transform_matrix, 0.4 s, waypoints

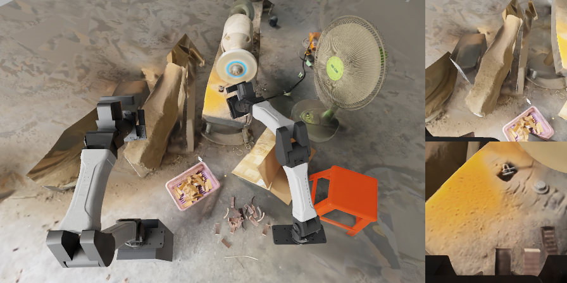R 560 -104 490, 58 28 -76, 44 -90 0, 38. L 332 306 700, 74 1 -68, 1 -100 0, 73. Camera -102 47 1402, 49 -3 -87, -3 -100 2
right matrix: 0.689 0.436 0.579 0.560 0.332 -0.900 0.283 -0.104 0.645 -0.003 -0.764 0.490; gripper: 0.038
left matrix: 0.677 0.014 0.736 0.332 0.006 -1.000 0.013 0.306 0.736 -0.004 -0.677 0.700; gripper: 0.073

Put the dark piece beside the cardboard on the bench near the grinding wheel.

right matrix: 0.621 0.435 0.652 0.559 0.307 -0.900 0.309 -0.106 0.721 0.008 -0.692 0.563
left matrix: 0.678 0.014 0.735 0.332 0.007 -1.000 0.013 0.306 0.735 -0.004 -0.678 0.699
